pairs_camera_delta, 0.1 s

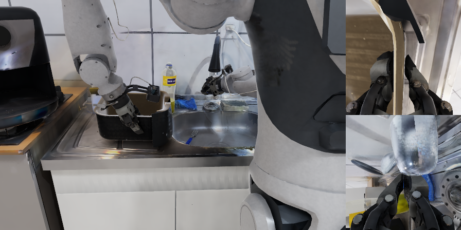R 144 -126 1166, -53 1 85, 46 84 28, 0. L -109 49 824, 42 75 52, 9 54 -84, 4. Camera 431, 0 -92 -40

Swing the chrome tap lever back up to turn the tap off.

R: position x=+1 y=-2 z=+7 rotation rx=+0.2 ry=+0.1 rz=-0.3 | L: position x=-1 y=+4 z=+1 rotation rx=-0.1 ry=-0.1 rz=-0.2 grip=-4
